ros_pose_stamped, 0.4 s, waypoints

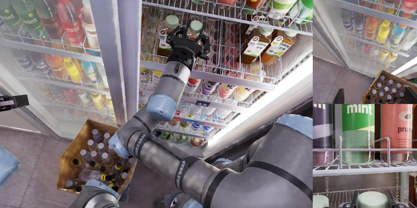R 546 -281 173, 84 -54 6, -54 -84 0, 41. L 379 278 139, 49 -1 -87, 1 -100 1, 88. Camera 85 -12 695, 38 -16 -91, -19 -98 9
right_pose: {position: {x: 0.5460, y: -0.2815, z: 0.1733}, orientation: {x: 0.658, y: -0.195, z: 0.698, w: 0.203}}
right_gripper: {position: 0.0408}
left_pose: {position: {x: 0.3791, y: 0.2782, z: 0.1392}, orientation: {x: 0.968, y: 0.008, z: 0.251, w: 0.005}}
left_gripper: {position: 0.0876}

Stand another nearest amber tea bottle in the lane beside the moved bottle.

right_pose: {position: {x: 0.5404, y: -0.2797, z: 0.1745}, orientation: {x: 0.659, y: -0.192, z: 0.699, w: 0.201}}
right_gripper: {position: 0.0549}
